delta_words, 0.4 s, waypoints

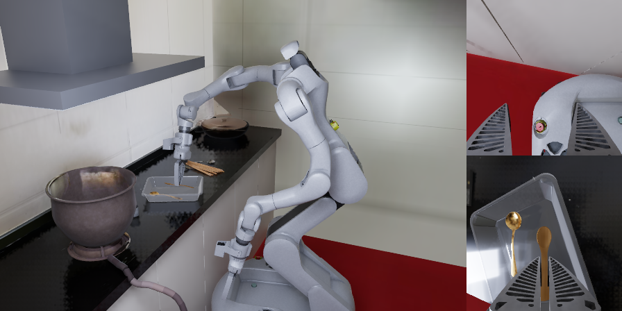R -262 792 1796, -12 95 -29, 27 31 91, 13. L -27 1117 1440, -26 97 4, 17 1 98, 119. Base. Camera 832, 0 34 94, 100 0 0

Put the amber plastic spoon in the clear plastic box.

R down 10 near 2 tipaway 0 open 11 L right 0 tipaway 0 B500500499
